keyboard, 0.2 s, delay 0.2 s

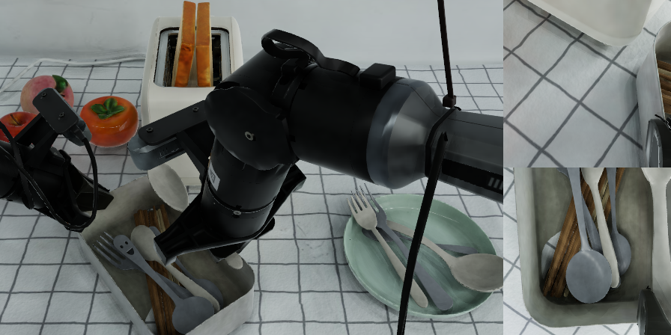R -20 403 323, -15 95 26, 80 -3 60, 12. L -173 464 438, 53 74 41, 62 -1 -78, 2. Camera 520, 2 68 73, 100 -2 0

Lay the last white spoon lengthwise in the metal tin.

R> a6 f24 s3 x12 L> x2
